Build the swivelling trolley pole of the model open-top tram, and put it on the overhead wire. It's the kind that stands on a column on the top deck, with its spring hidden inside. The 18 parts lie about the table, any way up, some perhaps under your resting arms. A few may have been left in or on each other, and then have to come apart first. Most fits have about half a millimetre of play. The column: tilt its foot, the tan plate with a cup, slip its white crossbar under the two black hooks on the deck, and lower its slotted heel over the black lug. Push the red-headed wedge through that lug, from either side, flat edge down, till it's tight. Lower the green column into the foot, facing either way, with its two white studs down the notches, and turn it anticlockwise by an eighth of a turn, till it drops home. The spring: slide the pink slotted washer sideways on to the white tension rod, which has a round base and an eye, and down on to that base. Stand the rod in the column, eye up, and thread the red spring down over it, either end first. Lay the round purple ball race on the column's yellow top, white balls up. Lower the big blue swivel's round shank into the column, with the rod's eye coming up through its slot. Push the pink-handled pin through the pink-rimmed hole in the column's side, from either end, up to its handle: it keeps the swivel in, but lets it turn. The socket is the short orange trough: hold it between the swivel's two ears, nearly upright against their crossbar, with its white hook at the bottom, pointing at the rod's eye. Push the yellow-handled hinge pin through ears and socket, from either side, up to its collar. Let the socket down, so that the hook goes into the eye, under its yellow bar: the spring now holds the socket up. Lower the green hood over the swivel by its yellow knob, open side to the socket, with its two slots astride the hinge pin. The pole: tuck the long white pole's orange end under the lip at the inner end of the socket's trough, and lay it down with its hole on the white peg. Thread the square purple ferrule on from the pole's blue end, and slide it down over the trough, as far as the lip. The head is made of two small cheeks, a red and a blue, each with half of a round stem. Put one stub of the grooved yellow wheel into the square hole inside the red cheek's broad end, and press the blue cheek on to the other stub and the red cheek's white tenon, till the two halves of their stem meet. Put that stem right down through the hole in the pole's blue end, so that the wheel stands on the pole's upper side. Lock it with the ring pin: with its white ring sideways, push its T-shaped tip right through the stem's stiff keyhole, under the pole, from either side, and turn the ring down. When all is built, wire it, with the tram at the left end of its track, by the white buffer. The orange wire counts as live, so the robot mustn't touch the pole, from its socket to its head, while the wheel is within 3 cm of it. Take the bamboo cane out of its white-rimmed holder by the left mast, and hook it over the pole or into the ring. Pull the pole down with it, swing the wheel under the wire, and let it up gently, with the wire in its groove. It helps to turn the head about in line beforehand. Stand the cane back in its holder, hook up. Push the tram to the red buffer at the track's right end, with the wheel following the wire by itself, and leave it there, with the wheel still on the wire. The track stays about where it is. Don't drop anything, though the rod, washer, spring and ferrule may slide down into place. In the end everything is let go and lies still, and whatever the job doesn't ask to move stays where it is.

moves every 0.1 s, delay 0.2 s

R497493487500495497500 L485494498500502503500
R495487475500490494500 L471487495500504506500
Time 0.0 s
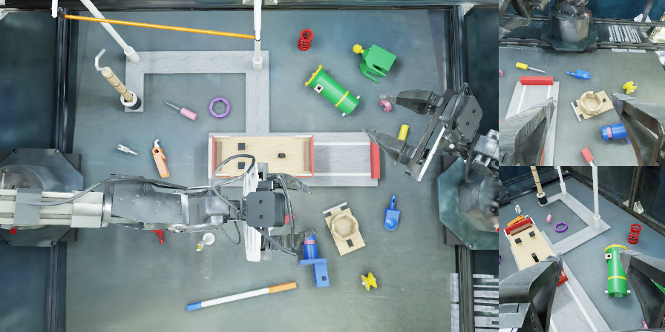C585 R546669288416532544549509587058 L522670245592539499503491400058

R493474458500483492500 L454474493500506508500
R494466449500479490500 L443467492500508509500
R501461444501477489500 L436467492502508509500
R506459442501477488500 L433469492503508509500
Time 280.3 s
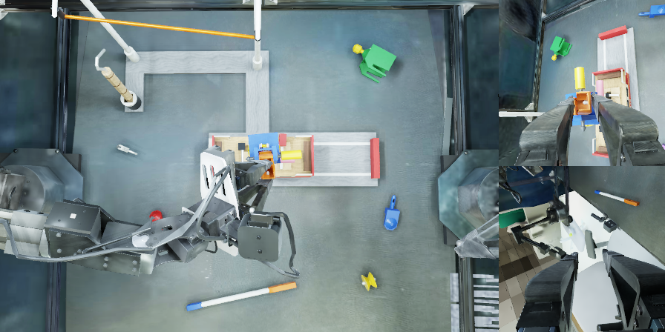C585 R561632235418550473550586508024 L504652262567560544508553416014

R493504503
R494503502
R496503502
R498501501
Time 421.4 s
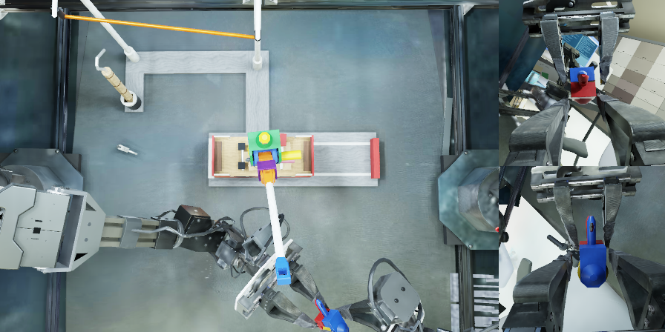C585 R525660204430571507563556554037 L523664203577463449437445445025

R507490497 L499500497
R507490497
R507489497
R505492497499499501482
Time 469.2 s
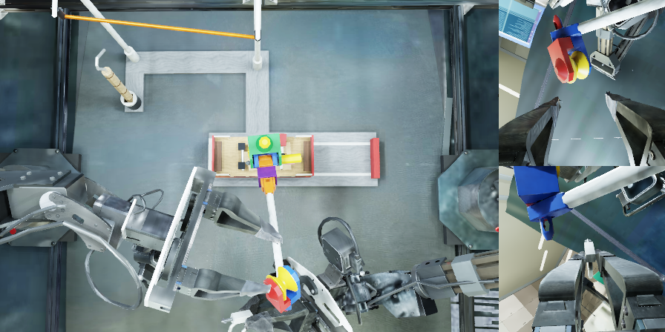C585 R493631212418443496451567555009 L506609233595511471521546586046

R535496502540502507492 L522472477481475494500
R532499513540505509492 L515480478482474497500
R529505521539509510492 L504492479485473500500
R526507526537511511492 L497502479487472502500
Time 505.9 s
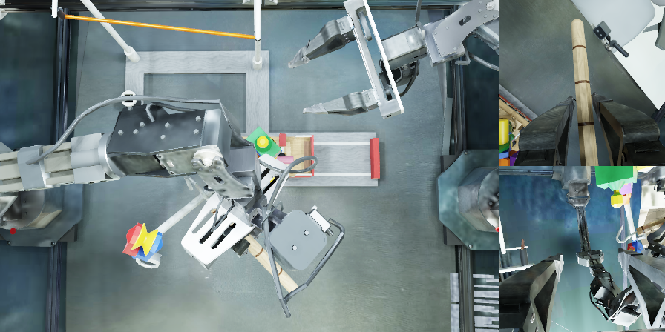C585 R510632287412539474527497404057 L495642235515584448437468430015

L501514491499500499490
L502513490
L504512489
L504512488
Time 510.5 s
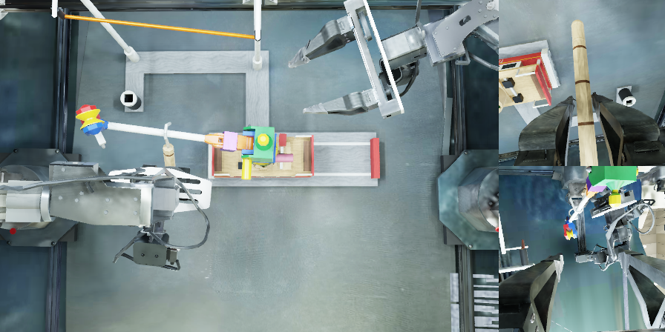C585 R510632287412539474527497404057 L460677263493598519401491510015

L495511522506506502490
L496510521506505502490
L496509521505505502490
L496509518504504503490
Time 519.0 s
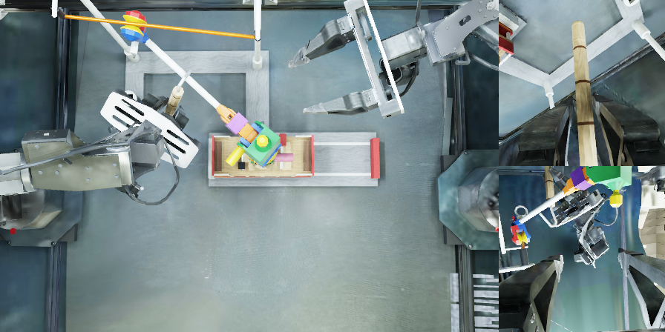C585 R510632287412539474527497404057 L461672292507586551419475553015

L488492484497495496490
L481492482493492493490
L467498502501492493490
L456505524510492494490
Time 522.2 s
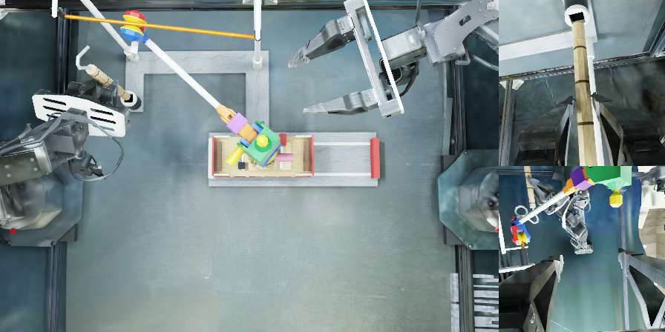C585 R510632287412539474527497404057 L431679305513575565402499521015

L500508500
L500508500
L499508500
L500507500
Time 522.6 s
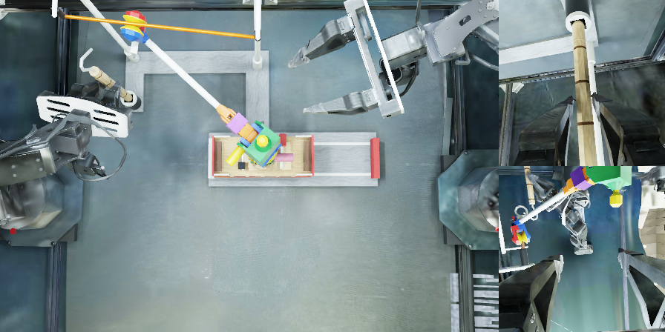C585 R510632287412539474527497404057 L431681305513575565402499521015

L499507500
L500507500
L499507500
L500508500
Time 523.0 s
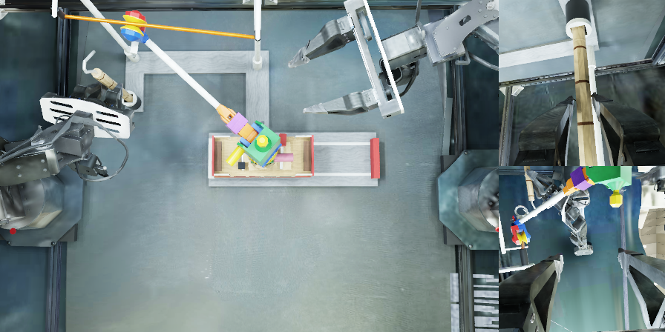C585 R510632287412539474527497404057 L431684305513575565402499521015

L500508500
L499507500
L499506500
L499506500
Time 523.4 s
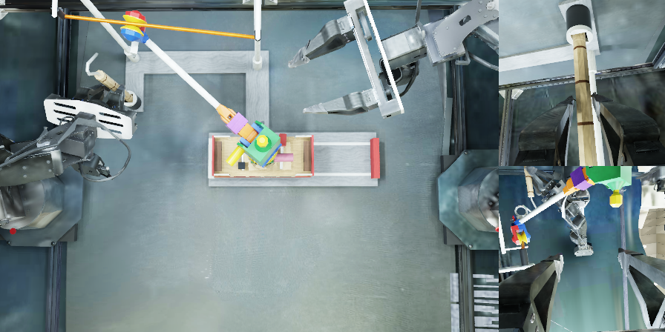C585 R510632287412539474527497404057 L431687305513575565402499521015

L499506500
L500506500
L500506500
L499506500
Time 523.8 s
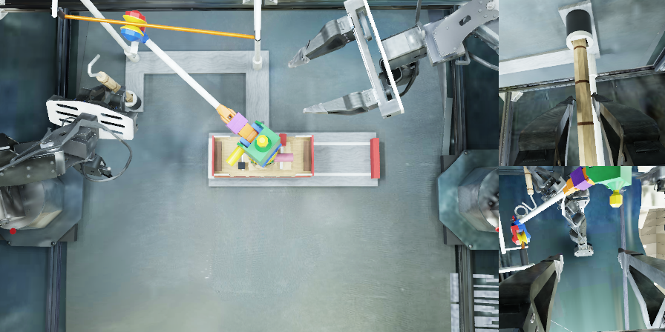C585 R510632287412539474527497404057 L431689305513575565402499521015

L499505500
L500500500
L500500500500500500490
hold
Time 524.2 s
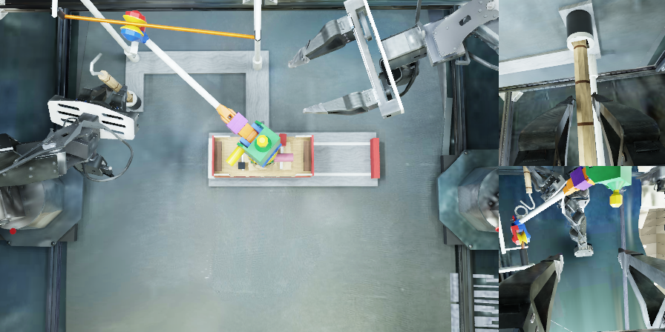C585 R510632287412539474527497404057 L431689305514574566402500521016

hold
L500500500500500500507
hold
hold
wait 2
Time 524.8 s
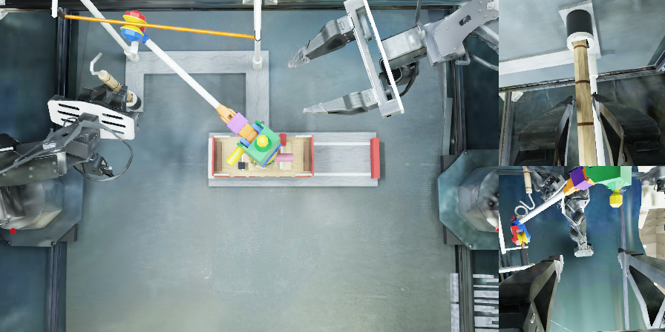C585 R510632287412539474527497404057 L431689305514574566402500521016

L500500500500500500514
L500500500500500500509
hold
hold
hold
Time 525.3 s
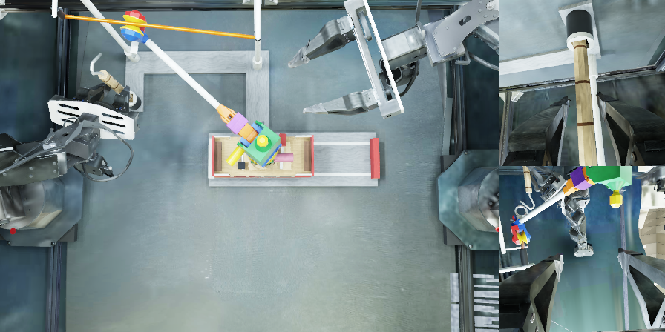C585 R510632287412539474527497404057 L431689305514574566402499521026

hold
L500500500500500500512
L500500500500500500512
L500500500500500500507
hold
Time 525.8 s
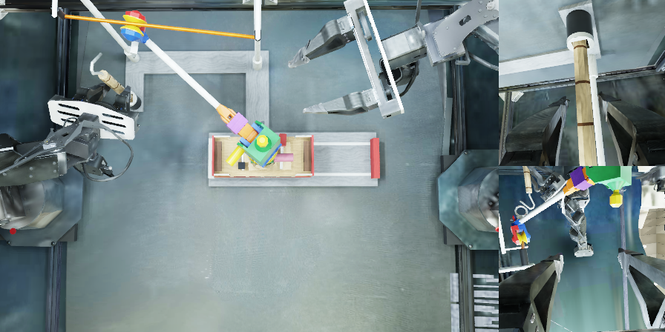C585 R510632287412539474527497404057 L431689305514574566402499521032

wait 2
L499492493
L497485487
L498480482
L500477480
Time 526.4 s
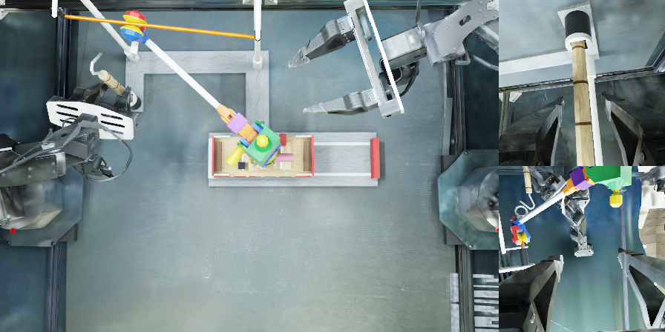C585 R510632287412539474527497404057 L430689304513574566402499520036

L506488479494497488494
L512499478487494477494
L530514474481499471487
L542526470480507471490
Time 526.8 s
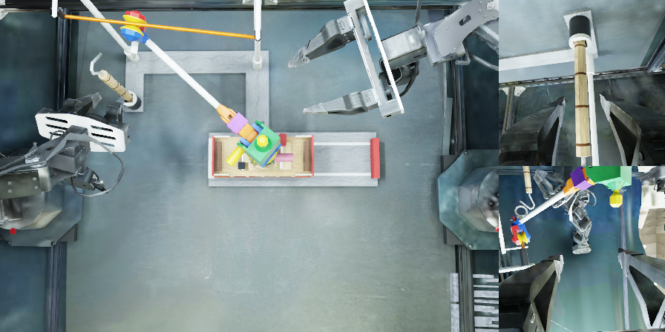C585 R510632287412539474527497404057 L430684298517576563402507518033

L550527467480513472485
L551526466481515474489
L548520466480513475488
L545517464479513475494
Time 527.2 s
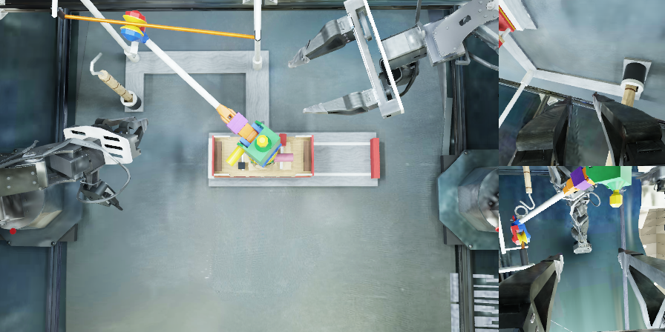C585 R510632287412539474527497404057 L444692288548577542412544519015

L541511467476509474492
L537508470473507475500
L532503480477503480500
L529499488482501484500
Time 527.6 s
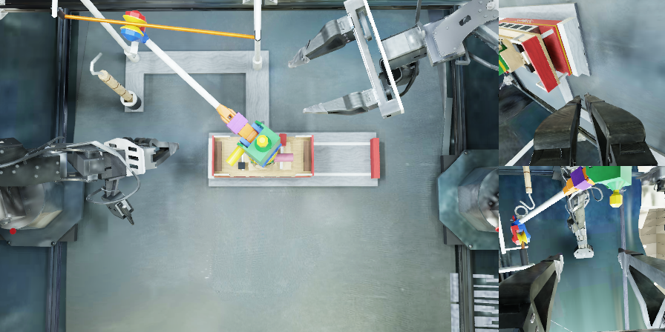C585 R510632287412539474527497404057 L460699276574566514432572515000

L524497495489499491500
L523494500495499494500
L515494502498499497500
L509495499
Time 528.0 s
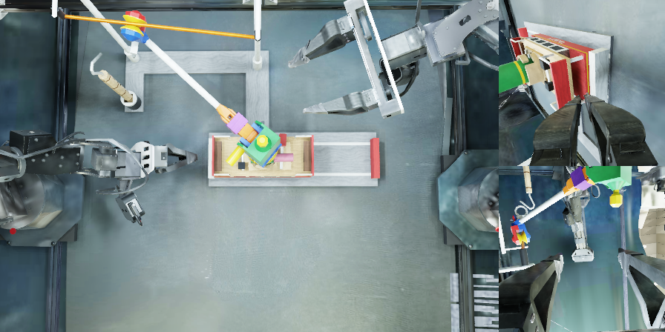C585 R510632287412539474527497404057 L468700272583556501444583501000

L506495498
L505495498
L505495499
L505494499
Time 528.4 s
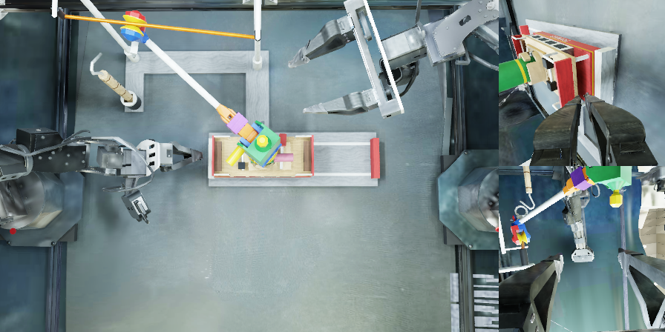C585 R510632287412539474527497404057 L470700272583556501444583500000

L504495499
L502497499
L501498500
L501498500
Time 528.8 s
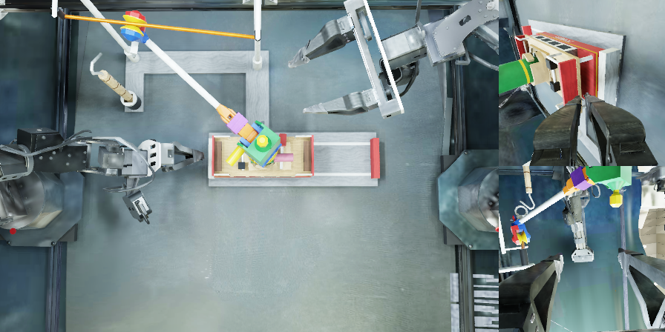C585 R510632287412539474527497404057 L471700272584555501445584499000

L501498500
hold
hold
hold
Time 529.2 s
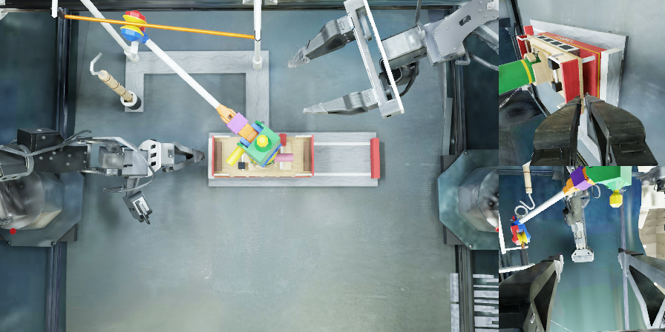C585 R510632287412539474527497404057 L471699272584554501446584499000

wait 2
L502500500
L505501500
L506501499
L506502500
L507503500
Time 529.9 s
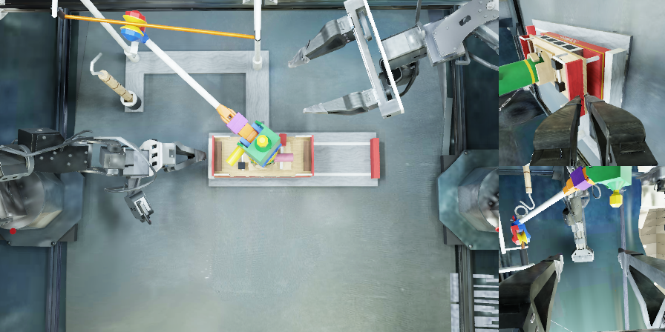C585 R510632287412539474527497404057 L472698272584553501447585499000

L507503500
L507502500
L507502500
L507502501
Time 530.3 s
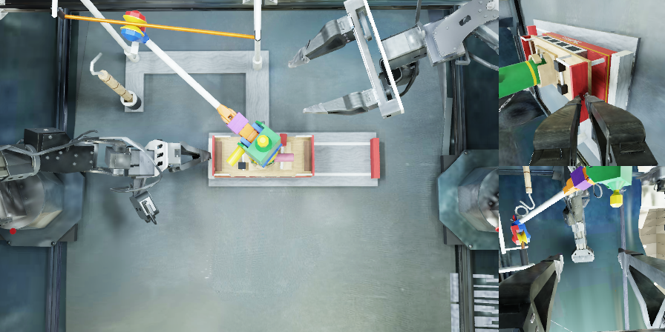C585 R510632287412539474527497404057 L475699272584554501446584499000

L508503501
L508502500
L508502500
L508502500
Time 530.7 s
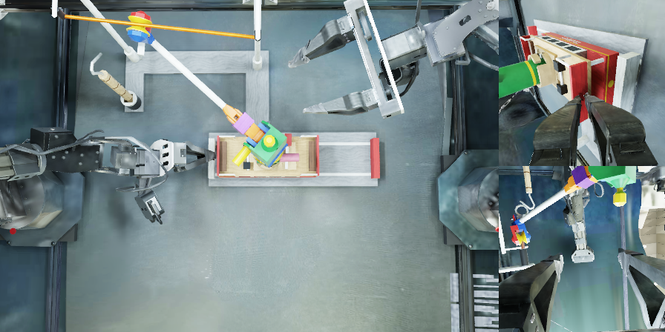C585 R510632287412539474527497404057 L477699272584554501446584499000

L507502500
L508501500
L508502500
L508502500
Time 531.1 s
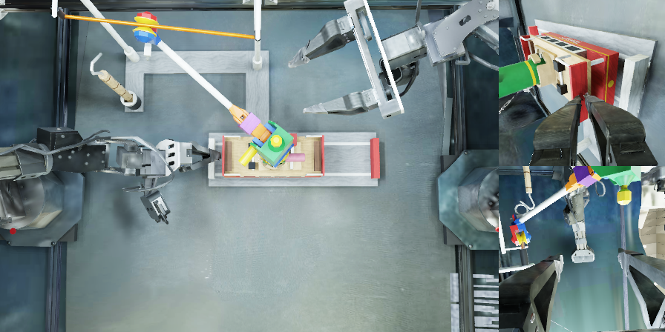C585 R510632287412539474527497404057 L480699272584554501446584498000

L508501500
L508501500
L508501500
L508501501
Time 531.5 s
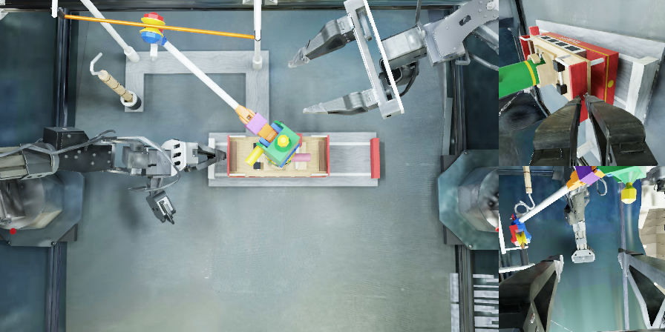C585 R510632287412539474527497404057 L482699272584554501446584499000

L509501500
L507501500
L508501500
L508501500
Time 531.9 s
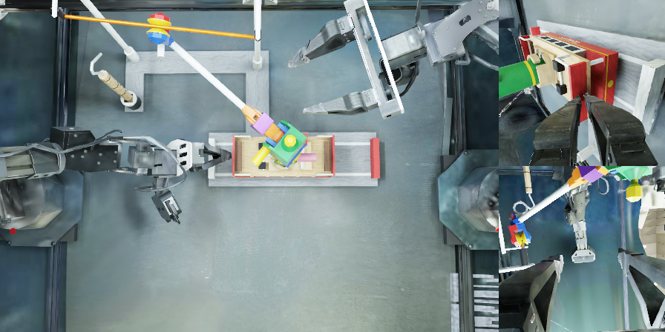C585 R510632287412539474527497404057 L485699272584554501446584499000

L508501500
L508501500
L509501500
L508501500
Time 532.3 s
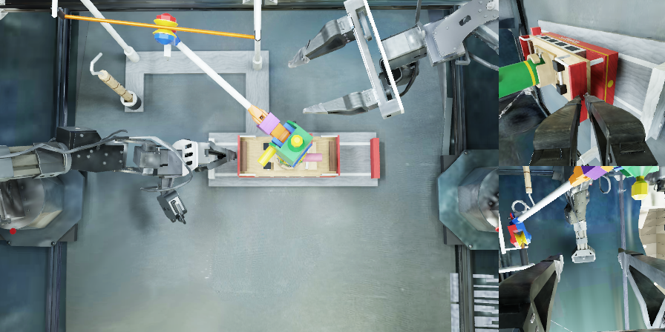C585 R510632287412539474527497404057 L487699272584554501446584499000

L508501500
L509501500
L507502500
L508501500
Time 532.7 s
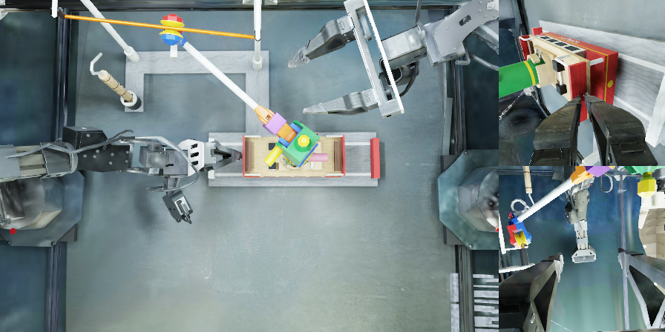C585 R510632287412539474527497404057 L490699272584554501446584499000

L509500500
L508500500
L508500500
L509501500
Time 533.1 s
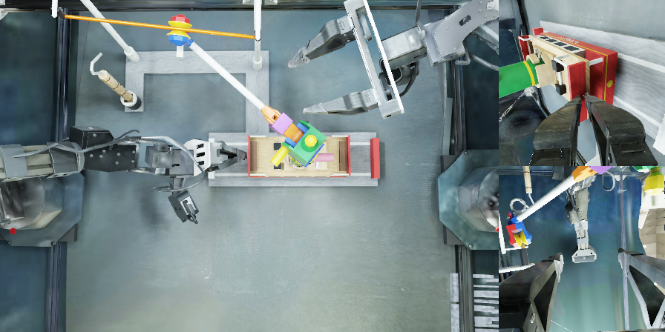C585 R510632287412539474527497404057 L492699272584554501446584499000

L509499500
L508500500
L508501500
L508500500
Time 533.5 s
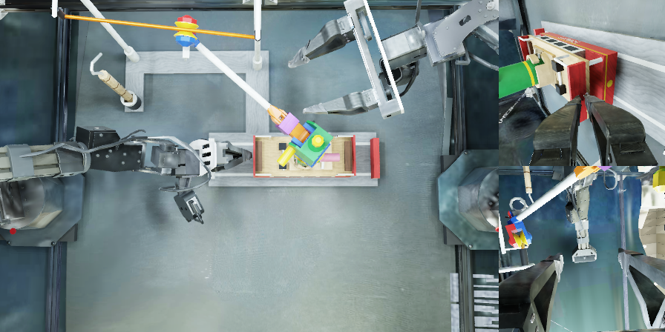C585 R510632287412539474527497404057 L495699272584554501446584499000

L509500500
L509500500
L508500500
L508500500
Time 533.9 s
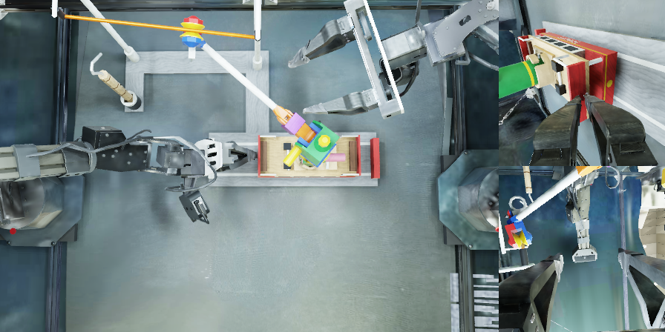C585 R510632287412539474527497404057 L497699272584554501446584500000

L509500500
L508501500
L509500500
L509499499
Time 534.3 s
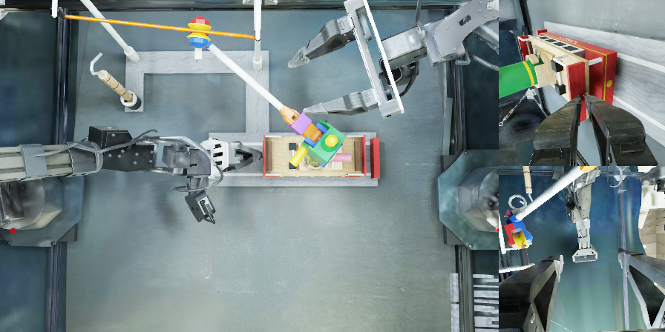C585 R510632287412539474527497404057 L500699272584554501446584499000

L508499500
L508499500
L509499499
L508499500
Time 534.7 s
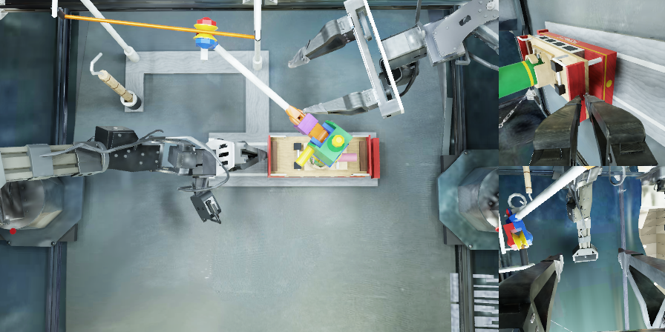C585 R510632287412539474527497404057 L502700272584554501446584499000

L508499500
L508499500
L507499500
L507500500
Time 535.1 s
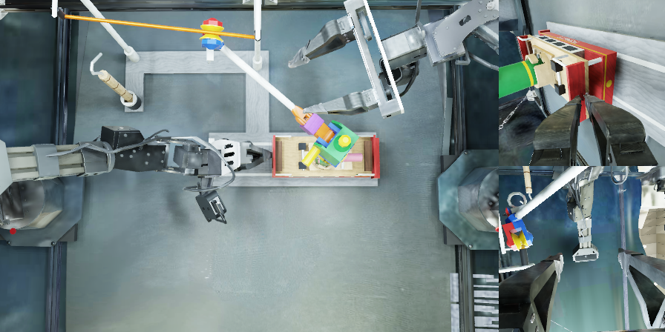C585 R510632287412539474527497404057 L505700272584554501446584499000

L507499500
L507499500
L507499500
L500500500
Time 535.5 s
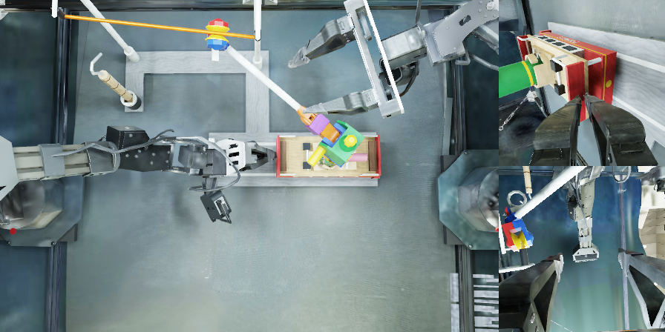C585 R510632287412539474527497404057 L507700272584554501446584499000

L500500500
L499500499
L499498499
L499498499
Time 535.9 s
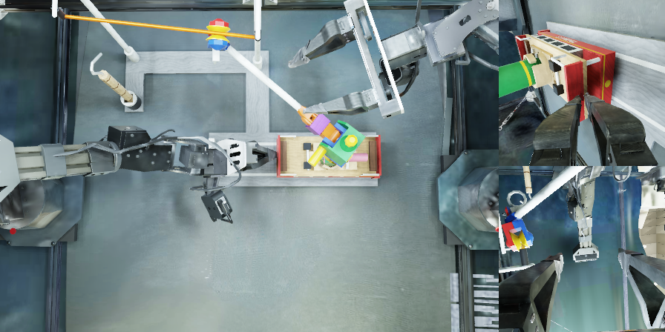C585 R510632287412539474527497404057 L507700272584555501445584499000

L499499499
L495498499
L491497499
L488496500
L487495501
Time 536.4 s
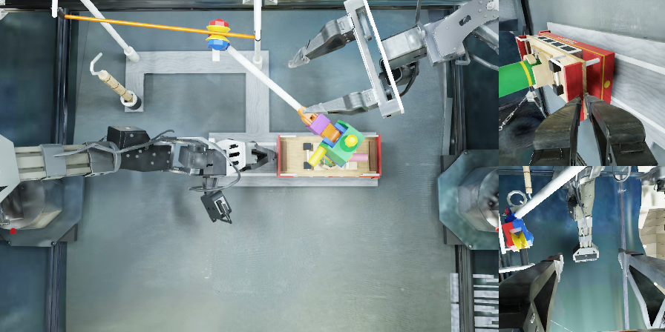C585 R510632287412539474527497404057 L506700272584554501446584499000

L481490502501500500519
L477485502501500500519
L473482505500499500533
L472484505500499500521
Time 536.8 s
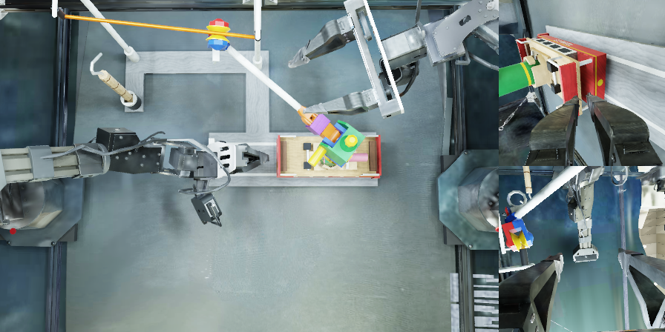C585 R510632287412539474527497404057 L502699271584554500446584500010

L471485505501499501531
L471485505501499501521
L480490504501499500512
L489497504
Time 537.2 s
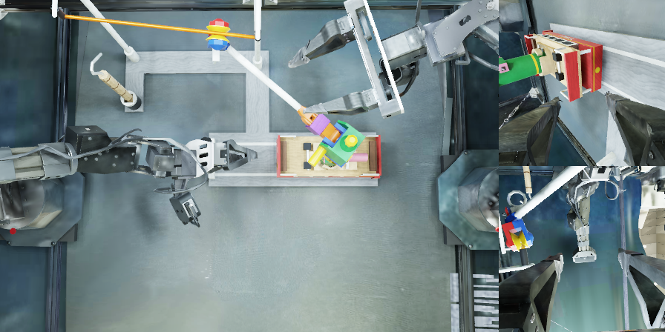C585 R510632287412539474527497404057 L493693271584554500446584499050

L495502503
L497501503
L497500503
L497501503
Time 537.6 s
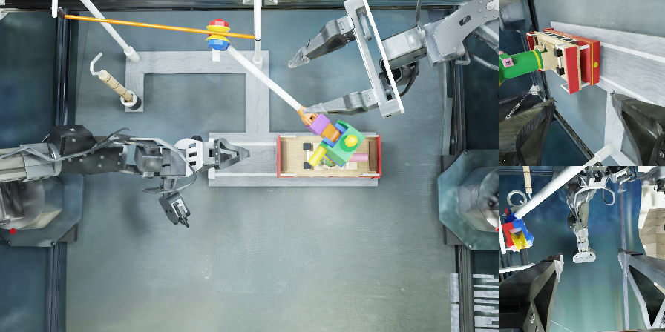C585 R510632287412539474527497404057 L490691271584554501446584500057

L497501503
L498501502
hold
hold
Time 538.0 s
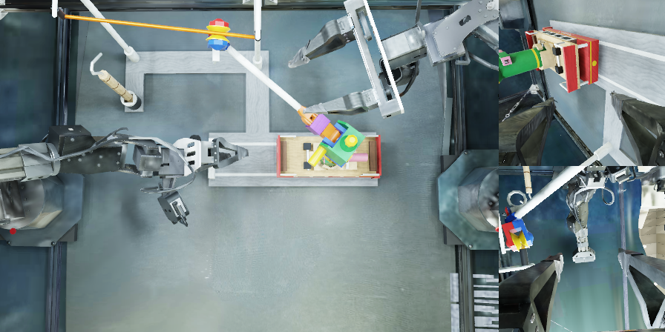C585 R510632287412539474527497404057 L489691272584554501446584499057

hold
R507494502
R513491504
R522483507
R528477508
